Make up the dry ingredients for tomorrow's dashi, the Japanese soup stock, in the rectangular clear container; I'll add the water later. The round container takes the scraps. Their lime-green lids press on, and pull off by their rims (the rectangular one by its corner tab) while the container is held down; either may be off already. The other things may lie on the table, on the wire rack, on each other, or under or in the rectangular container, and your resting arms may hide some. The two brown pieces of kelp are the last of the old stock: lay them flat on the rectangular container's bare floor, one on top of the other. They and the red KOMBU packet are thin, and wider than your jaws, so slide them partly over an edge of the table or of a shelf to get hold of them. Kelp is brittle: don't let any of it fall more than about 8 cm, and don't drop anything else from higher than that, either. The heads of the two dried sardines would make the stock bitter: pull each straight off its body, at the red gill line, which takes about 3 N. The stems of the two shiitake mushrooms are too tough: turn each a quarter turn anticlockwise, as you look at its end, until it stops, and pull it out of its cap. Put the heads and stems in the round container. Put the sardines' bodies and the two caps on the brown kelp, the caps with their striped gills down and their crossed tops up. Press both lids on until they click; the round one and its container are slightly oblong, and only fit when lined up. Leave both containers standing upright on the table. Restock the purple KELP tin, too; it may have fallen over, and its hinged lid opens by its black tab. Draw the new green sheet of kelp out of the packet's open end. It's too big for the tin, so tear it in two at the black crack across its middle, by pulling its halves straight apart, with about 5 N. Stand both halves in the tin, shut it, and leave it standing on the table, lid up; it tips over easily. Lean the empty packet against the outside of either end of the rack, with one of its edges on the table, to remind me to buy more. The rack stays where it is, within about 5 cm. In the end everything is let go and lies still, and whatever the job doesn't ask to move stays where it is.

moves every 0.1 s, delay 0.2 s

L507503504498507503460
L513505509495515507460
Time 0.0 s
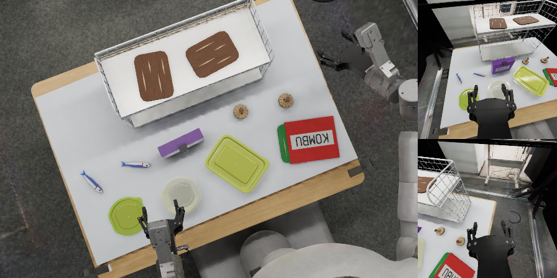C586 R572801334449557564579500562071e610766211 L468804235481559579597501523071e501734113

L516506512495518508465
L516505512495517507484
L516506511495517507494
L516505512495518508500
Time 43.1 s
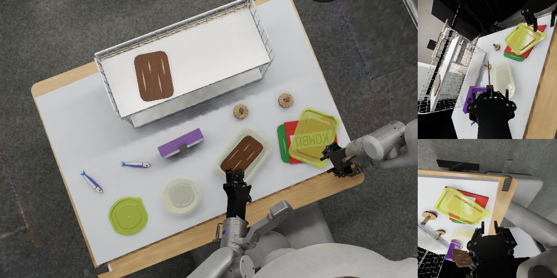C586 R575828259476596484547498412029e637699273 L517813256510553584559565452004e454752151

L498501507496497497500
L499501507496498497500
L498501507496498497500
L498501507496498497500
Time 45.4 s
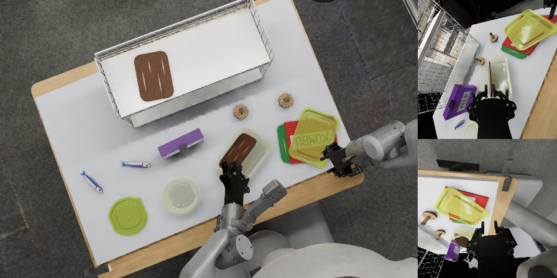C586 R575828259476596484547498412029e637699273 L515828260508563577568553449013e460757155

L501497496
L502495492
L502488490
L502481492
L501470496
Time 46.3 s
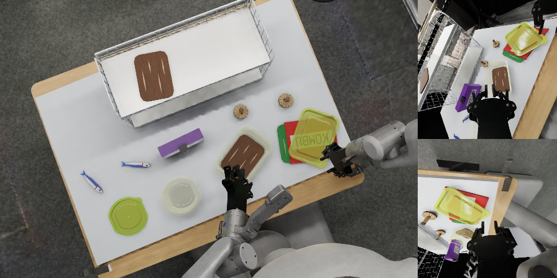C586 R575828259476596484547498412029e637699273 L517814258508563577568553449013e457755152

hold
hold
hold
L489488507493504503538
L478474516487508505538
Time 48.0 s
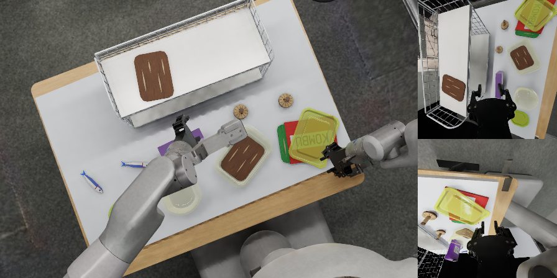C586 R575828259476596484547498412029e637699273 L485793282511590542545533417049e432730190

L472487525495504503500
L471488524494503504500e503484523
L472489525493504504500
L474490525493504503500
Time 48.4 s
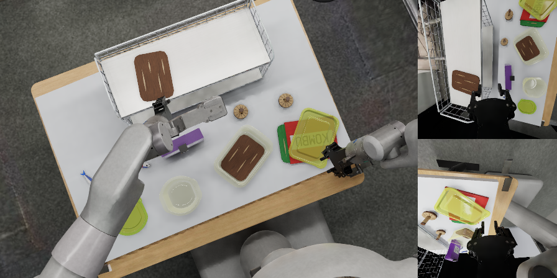C586 R575828259476596484547498412029e637699273 L475789289511593534540528412049e430723198

L472490525494504504500
L472494523492505504500
L475498521491505504500e516475533
L480499518493504504500e517475530
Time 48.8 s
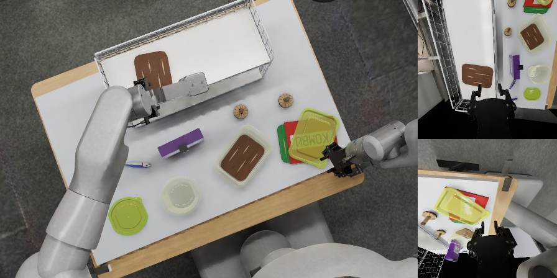C586 R575828259476596484547498412029e637699273 L463785300508597521531518407049e434715211

L482498514495503504500
L487501510495503503500
L491504508495503502500
L492504507495503502500e517489518
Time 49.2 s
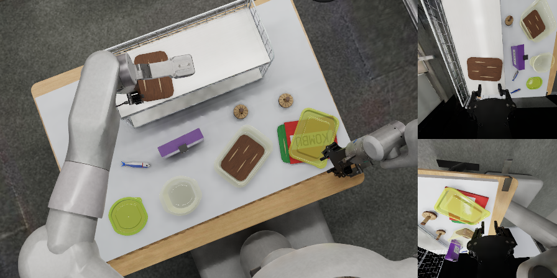C586 R575828259476596484547498412029e637699273 L455785306504599511525510404049e440708221

L493503506496502502500e515488516
L491501506498502503500
L494502505498502502500
L495502504497501501500
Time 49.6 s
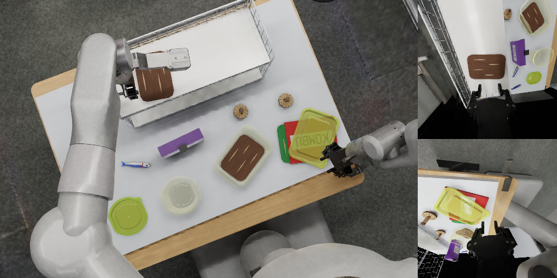C586 R575828259476596484547498412029e637699273 L452786308502600505521504402049e447705228

L496502504497501501500
L496502503498501501500e515494511
L498502502e509494507
L495499502
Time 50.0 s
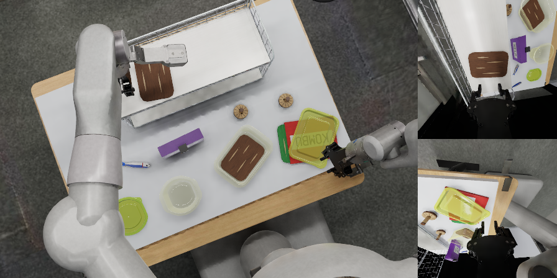C586 R575828259476596484547498412029e637699273 L451787310502600501520500402049e452705232

hold
hold
hold
L498506501
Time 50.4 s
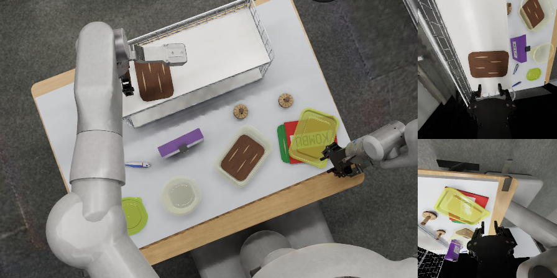C586 R575828259476596484547498412029e637699273 L450787310501600500519500402049e453704233

L498511501
L499513499
L499511499
L499508500
L499505500
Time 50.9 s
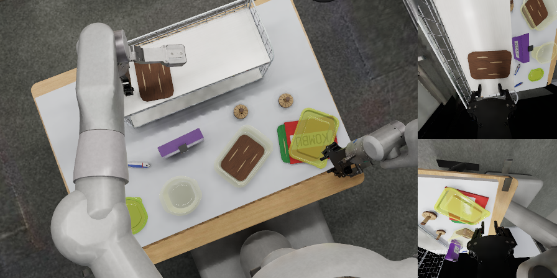C586 R575828259476596484547498412029e637699273 L449790310501600501519500402049e455705234

L500505499
L500507499e504498503
L500505499e505496503
L496502500
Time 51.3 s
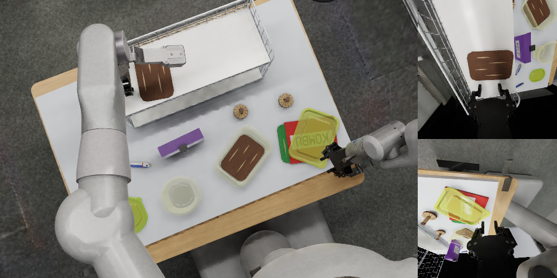C586 R575828259476596484547498412029e637699273 L449793311501600501519500402049e456706235

L498502500
L501503500
L501504499
L501503499
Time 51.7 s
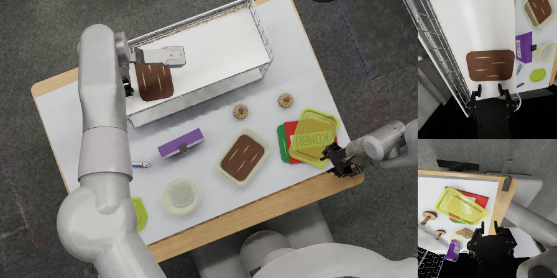C586 R575828259476596484547498412029e637699273 L449794311500600500519500402049e457706235

L500502499
L500502499
L500502499
L501502499
L501502499
L501502499
L501502499
L500502499
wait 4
L502500499
L502499500
L506499500
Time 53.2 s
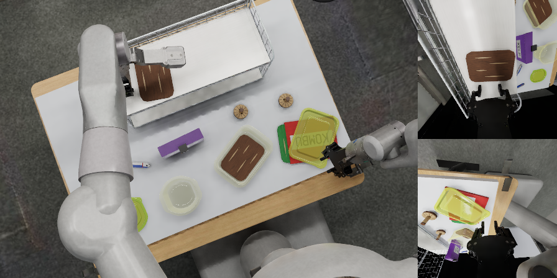C586 R575828259476596484547498412029e637699273 L449794311500600501519500402050e457706235

L509499501
L515499501500503500500
L520499501500505500500
L522499500500506500500
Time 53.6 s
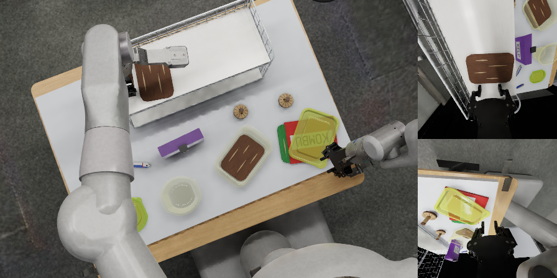C586 R575828259476596484547498412029e637699273 L451794311500600500519500402050e457705235

L522499500500506500500
L522499499500506500500e504491503
L522499499500506500500e504490504
L520499498499506501500
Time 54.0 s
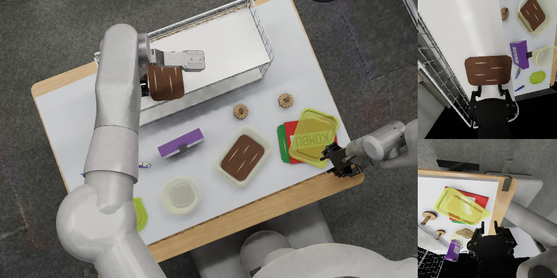C586 R575828259476596484547498412029e637699273 L460794311501600500511500401050e457704236

L521499498499506500500
L520499498500506500500
L518499498500505500500
L517499497500505500500
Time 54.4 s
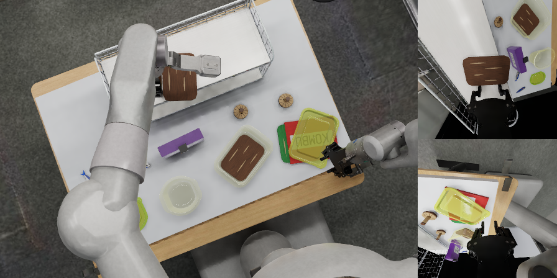C586 R575828259476596484547498412029e637699273 L467794310501600500504500400050e459702237

L517499497500505500500
L510499498
L504499500e503494502
L498494501e501491501
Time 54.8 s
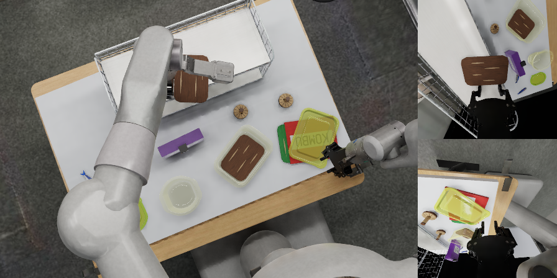C586 R575828259476596484547498412029e637699273 L475794309501600500496500400050e459700237

L493489501
L494478501
L495469501
L497478502
